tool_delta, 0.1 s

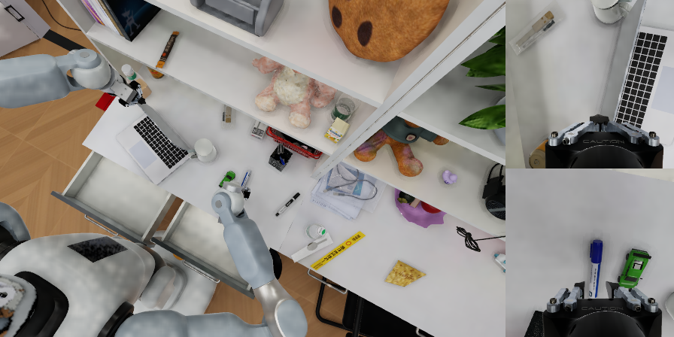R -40 1089 189, 11 94 33, -94 0 33, 33. L -405 938 485, 10 98 18, -55 21 -81, 0. Camera 1167, 0 97 24, 100 0 0

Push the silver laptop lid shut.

R500501512500500501501 L494523517500500500500
